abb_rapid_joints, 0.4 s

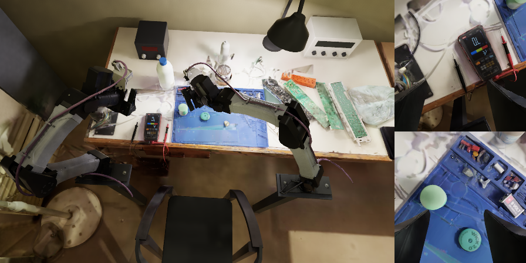R joints 60 128 108 -20 16 13, 328 67 115, 61 50 -62, 64 -77 1, 70. L joints -25 56 62 -54 0 0, 224 324 212, 61 -28 -74, -42 -91 0, 75. Camera -238 25 984, 42 2 -91, 6 -100 1
T_ROB_R: MoveAbsJ [60.5,127.9,108.2,-20.3,16.3,12.5], vmax, fine, tool0;
T_ROB_R: g_MoveTo 69.8;
T_ROB_L: MoveAbsJ [-25.5,56.1,61.9,-53.6,-0.1,-0.2], vmax, fine, tool0;
T_ROB_L: g_MoveTo 74.8;

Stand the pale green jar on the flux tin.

T_ROB_R: MoveAbsJ [63.2,132.6,112.3,-21.7,17.8,15.7], vmax, fine, tool0;
T_ROB_R: g_MoveTo 68.5;
